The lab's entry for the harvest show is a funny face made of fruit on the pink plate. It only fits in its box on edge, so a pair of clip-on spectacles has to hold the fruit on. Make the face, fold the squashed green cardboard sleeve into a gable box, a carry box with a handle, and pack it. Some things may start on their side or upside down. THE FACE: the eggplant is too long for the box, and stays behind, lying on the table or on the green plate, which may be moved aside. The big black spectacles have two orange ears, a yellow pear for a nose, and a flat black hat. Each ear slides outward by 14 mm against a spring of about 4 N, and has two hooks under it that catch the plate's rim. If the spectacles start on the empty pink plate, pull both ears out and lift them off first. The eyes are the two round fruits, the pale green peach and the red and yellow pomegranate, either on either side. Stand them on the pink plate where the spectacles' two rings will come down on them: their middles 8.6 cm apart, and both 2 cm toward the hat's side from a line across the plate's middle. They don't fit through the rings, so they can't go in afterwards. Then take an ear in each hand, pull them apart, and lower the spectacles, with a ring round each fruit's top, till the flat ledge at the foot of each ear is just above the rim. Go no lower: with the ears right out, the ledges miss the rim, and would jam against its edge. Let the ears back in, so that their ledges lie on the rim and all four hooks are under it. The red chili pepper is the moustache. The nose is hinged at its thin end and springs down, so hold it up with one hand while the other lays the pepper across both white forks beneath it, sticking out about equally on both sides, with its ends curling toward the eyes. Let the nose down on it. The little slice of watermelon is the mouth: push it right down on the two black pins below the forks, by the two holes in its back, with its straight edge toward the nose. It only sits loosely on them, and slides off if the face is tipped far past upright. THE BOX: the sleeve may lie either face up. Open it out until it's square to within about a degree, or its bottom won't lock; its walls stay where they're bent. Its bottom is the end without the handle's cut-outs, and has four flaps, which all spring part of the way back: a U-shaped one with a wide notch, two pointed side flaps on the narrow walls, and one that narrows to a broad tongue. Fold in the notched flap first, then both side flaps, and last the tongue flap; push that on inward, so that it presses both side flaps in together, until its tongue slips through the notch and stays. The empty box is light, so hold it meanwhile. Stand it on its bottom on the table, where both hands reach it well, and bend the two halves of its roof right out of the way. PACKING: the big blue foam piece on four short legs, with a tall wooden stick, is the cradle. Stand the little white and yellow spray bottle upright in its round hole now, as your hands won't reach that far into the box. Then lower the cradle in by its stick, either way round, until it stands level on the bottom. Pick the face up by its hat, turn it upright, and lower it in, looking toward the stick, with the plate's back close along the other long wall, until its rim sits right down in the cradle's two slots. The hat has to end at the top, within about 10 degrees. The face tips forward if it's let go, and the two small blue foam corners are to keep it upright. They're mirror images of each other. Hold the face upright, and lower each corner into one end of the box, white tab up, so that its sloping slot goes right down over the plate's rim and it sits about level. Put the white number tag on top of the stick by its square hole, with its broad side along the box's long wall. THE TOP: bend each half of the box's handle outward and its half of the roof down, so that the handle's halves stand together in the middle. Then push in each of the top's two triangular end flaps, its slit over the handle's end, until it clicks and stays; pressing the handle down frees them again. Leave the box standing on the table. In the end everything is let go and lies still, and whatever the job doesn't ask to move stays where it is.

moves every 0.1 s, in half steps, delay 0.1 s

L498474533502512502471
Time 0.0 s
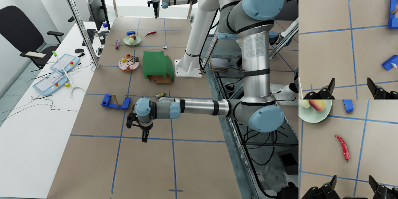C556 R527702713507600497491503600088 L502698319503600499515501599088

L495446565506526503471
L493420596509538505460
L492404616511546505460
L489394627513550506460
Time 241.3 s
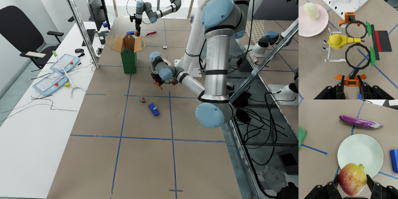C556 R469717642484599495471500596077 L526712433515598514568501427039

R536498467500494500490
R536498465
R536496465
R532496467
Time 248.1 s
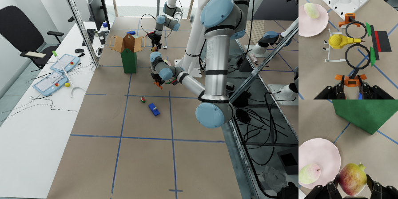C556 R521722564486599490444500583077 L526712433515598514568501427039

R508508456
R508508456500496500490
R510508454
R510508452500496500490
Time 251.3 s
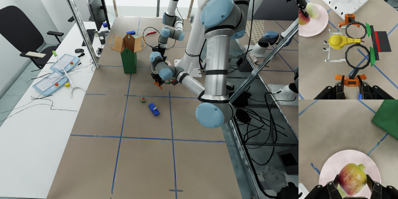C556 R531731523487599489434500575077 L526712433515598514568501427039

R503502477
R503502479
R502502482
R502502484
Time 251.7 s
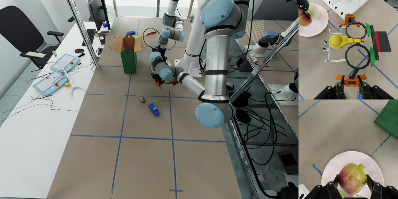C556 R531731520487598488433500574077 L526712433515598514568501427039

R502500486
R502500488
R502500488
R500500488
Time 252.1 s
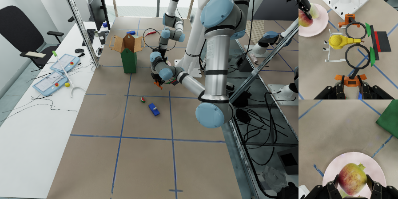C556 R531731519487598488433500574077 L526712433515598514568501427039

R501500490
R501500490
R501500490
R501500490500498500490
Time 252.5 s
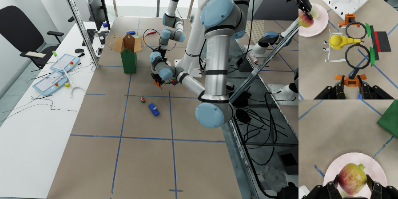C556 R532732518487598488433500574077 L526712433515598514568501427039

R501500490
R501500490
R501500490
R501500490
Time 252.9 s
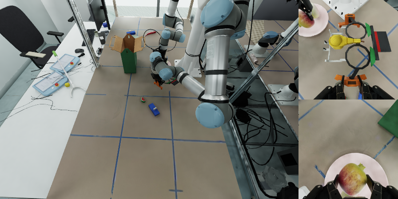C556 R532732517487598488432500574077 L526712433515598514568501427039

R501500490
R501500492
R499500494
hold
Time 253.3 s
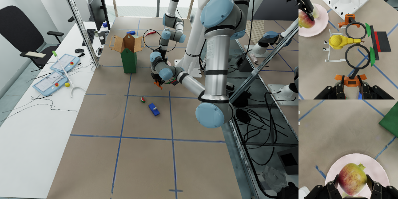C556 R532732516487599488432500573077 L526712433515598514568501427039

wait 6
R500502502
hold
R500506502
R500508502
R500510502
R500510502
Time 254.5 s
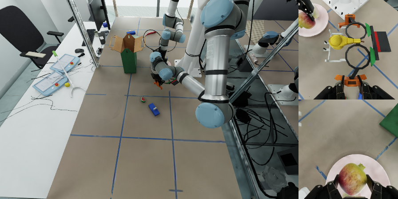C556 R532732515487598488432500573077 L526712433515598514568501427039

R502510502
R502510502
R502512502
R504512501
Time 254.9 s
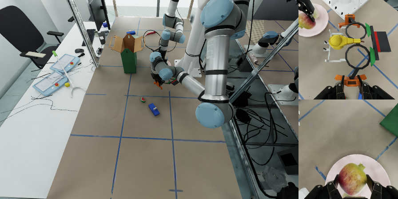C556 R532733515487598488432500573077 L526712433515598514568501427039

R502512502
R502512502
R502512502
R502512502
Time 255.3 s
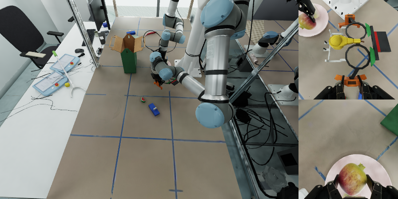C556 R532734515487598488432500573077 L526712433515598514568501427039

R504512501
R504512501
R505512503
R503512504
